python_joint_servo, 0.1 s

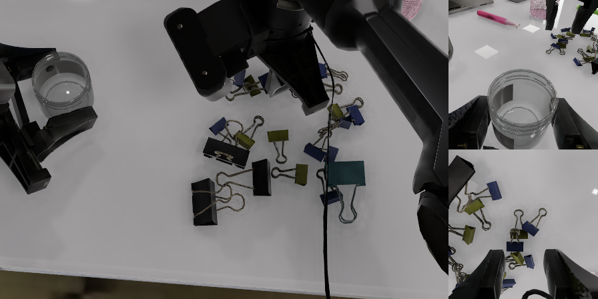R joints 29 126 -105 0 67 -85, 390 -58 40, 2 2 -100, 87 49 2, 34. L joints -2 121 -40 66 -57 -22, 353 126 28, 50 -76 -41, -83 -56 2, 50. Camera 10 1 853, 34 -3 -94, 5 -100 5
right.servo_j([0.514, 2.207, -1.839, -0.001, 1.165, -1.484])
right.gripper.move(0.034)
left.servo_j([-0.026, 2.106, -0.700, 1.159, -0.996, -0.390])
left.gripper.move(0.050)

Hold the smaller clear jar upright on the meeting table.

right.servo_j([0.516, 2.221, -1.829, -0.009, 1.156, -1.471])
left.gripper.move(0.044)
